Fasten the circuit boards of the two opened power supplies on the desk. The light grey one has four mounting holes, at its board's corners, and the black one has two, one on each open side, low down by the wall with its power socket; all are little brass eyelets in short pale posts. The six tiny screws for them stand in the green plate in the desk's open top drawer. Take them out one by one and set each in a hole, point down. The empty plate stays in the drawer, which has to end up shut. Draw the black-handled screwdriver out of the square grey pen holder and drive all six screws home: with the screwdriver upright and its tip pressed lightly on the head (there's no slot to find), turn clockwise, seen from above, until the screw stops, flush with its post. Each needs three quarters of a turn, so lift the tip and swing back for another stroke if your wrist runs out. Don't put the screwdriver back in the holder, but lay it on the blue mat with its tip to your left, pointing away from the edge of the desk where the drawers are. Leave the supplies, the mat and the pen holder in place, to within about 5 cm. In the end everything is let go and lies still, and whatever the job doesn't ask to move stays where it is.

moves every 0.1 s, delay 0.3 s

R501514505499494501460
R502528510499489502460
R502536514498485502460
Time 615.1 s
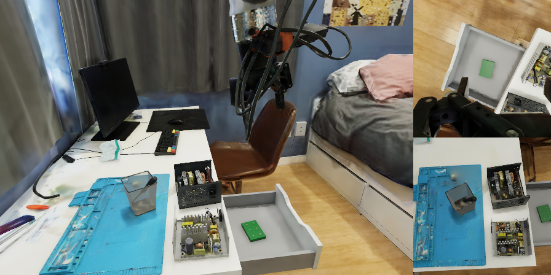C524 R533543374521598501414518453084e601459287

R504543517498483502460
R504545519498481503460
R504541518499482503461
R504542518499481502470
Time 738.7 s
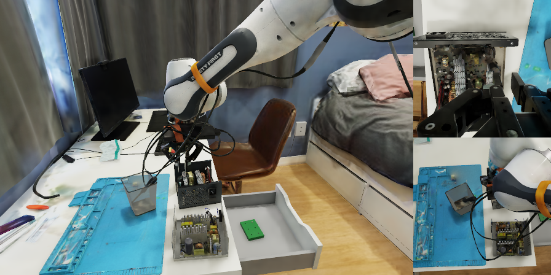C524 R477601414495600501402496480015e566486345

R536491493498498500500
R536490495498497501500
R542490498499497501500
R533489499499498502500
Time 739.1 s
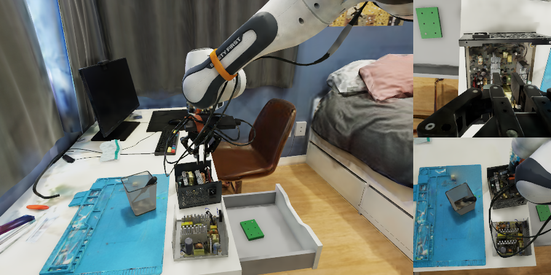C524 R494596417499600500402499481015e574479341

R535490500500498502500
R536491499500498502500
R541492500500498502500
R532492499500498502500
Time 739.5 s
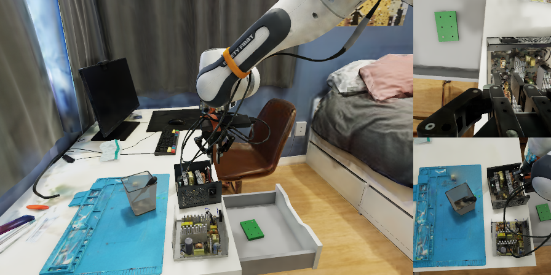C524 R505596418500600499402500481015e578476340

R532496500500498502500
R533500500500497502500
R538504501500497502500
R529502501500498503500
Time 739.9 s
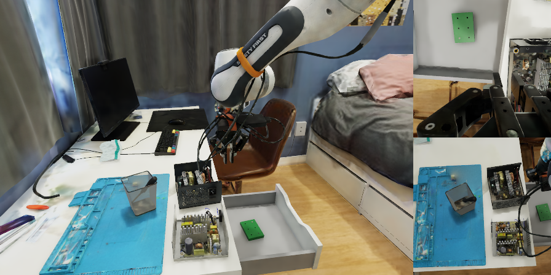C524 R517596420501600499402501481015e582473338

R527508501500498503500
R525513501501498503500
R527520501501498502500
R520515501
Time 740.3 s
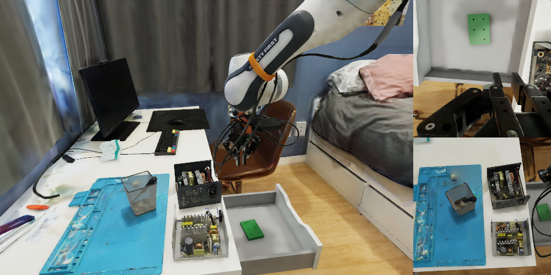C524 R527600421502600499402502480015e584472338

R515521502
R511528503500498502500
R511536504500497502500
R508529505500497502500
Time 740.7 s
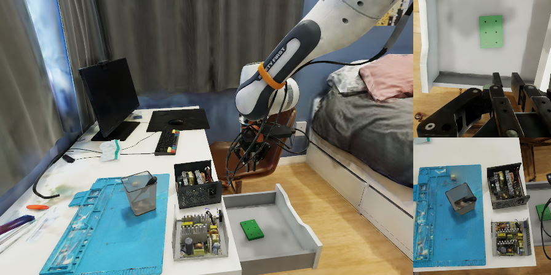C524 R535607421502600499402501481015e586473339

R506532506501497501500
R503534506501497501500
R501539506501497501500
R499530506
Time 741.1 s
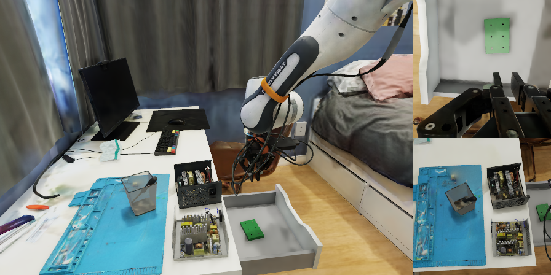C524 R539617421501600498402501481015e585476344

R498533506
R496535508
R495537509
R494531510
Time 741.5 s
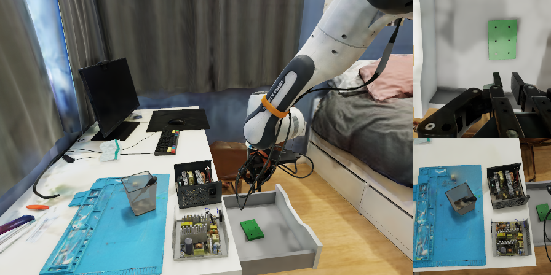C524 R541628420501600498402500480015e584481349

R494528510
R494524511
R494520511
R494517511
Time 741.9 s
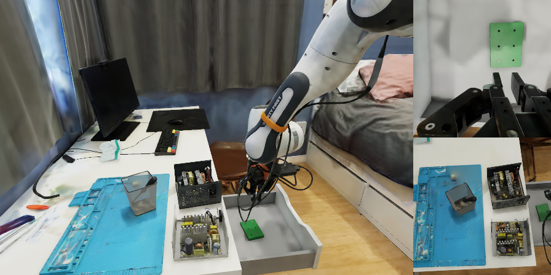C524 R541639419500600498402500479015e582487355

R494514510
R494511510
R494509510
R495508510
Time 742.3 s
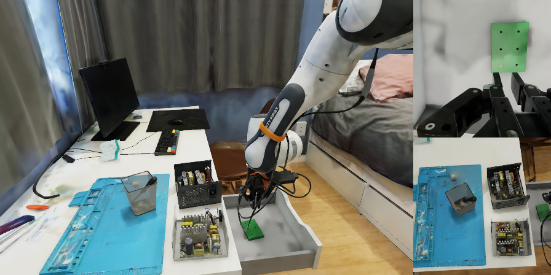C524 R541646419500600498402499478015e581492358

R495508510
R495508510
R495505510
R495502509
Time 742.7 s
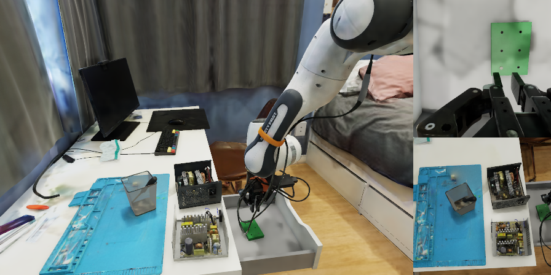C524 R541649420500600498403499478015e580494360

R495499509
R495498509
R495497509
R495497509
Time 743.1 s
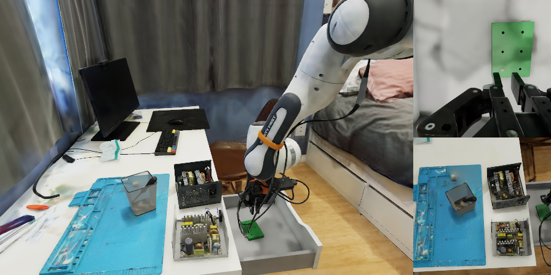C524 R541651420500600497403499478015e579496361

R496498507
R497499505
R499501502
hold
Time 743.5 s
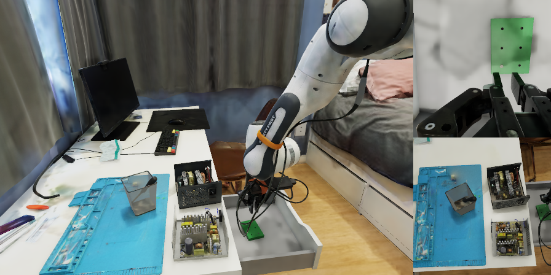C524 R540651421500600499402500478015e579496361

hold
hold
hold
hold
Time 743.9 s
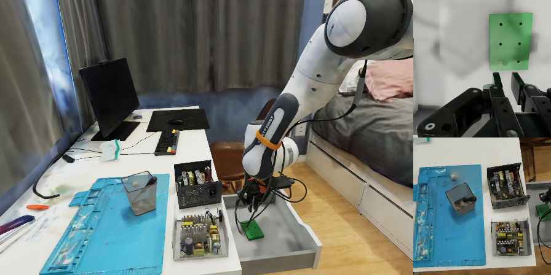C524 R539651422500600499402500478015e578496361

hold
R499509500
R499518499
R498522499
R498524500
R498521501
R498517502
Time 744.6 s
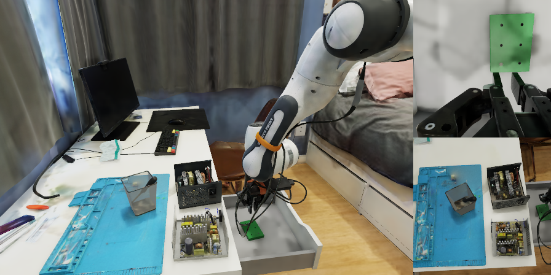C524 R540652422500600499402500478015e578497361

R499514502
R499511502
R499509502
R499508502
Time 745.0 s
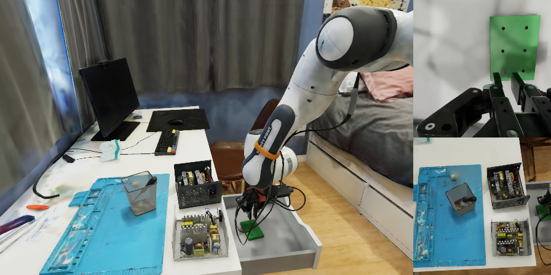C524 R539659421500600499402500478015e576502364

R499507502
R499506501
R500505501
R500504501
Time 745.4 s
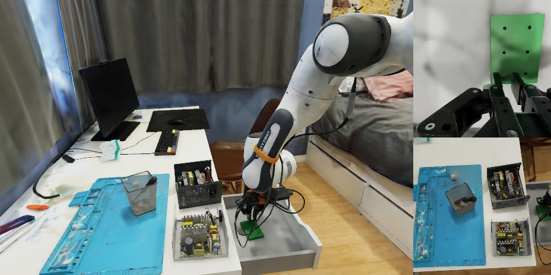C524 R539662421500600499402500478015e576504365

R500503501
R500503501
R500502501
hold
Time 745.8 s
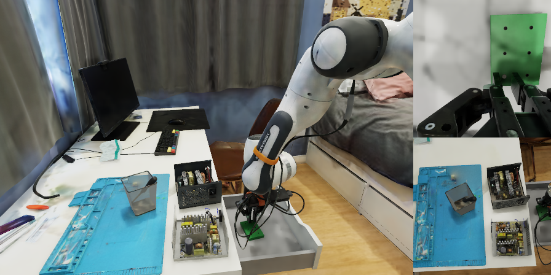C524 R539663421500600499402500478015e576506365

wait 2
R500501500501501500486
R500501500501501500486
R500501499500500500488
R500501498
